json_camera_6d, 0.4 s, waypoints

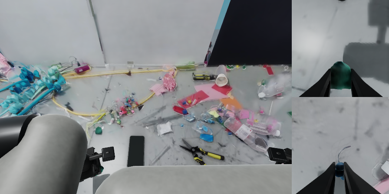R 513 290 567, -25 62 75, 29 -69 66, 12. L -190 288 573, 26 61 75, 27 69 -67, 26. Base. Camera 676, 0 -69 -72
{"right": {"position": [0.513, 0.290, 0.567], "rotation": [-0.923, -0.384, 0.011, 0.294, -0.688, 0.663], "gripper": 0.012}, "left": {"position": [-0.190, 0.288, 0.573], "rotation": [0.927, -0.376, -0.009, 0.275, 0.694, -0.665], "gripper": 0.026}, "base": [0.000, 0.000, 0.000]}

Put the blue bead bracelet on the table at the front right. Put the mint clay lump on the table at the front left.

{"right": {"position": [0.554, 0.323, 0.541], "rotation": [-0.909, -0.414, 0.050, 0.343, -0.675, 0.653], "gripper": 0.007}, "left": {"position": [-0.188, 0.319, 0.559], "rotation": [0.941, -0.333, -0.058, 0.208, 0.706, -0.677], "gripper": 0.021}, "base": [0.000, 0.000, -0.001]}
